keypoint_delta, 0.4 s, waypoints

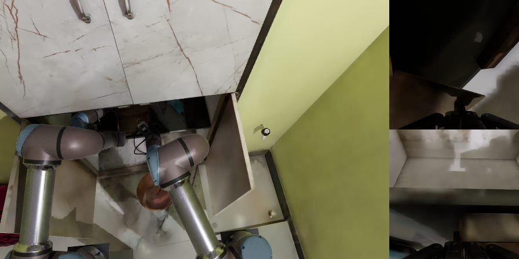R -145 1394 612, -17 60 78, -98 0 -21, 6. L -332 1340 737, 38 55 75, -65 -42 64, 0. Camera 2183, 6 92 39, 100 -7 0

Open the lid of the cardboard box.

R502503499495499499506499501 L502499498498499501504503495
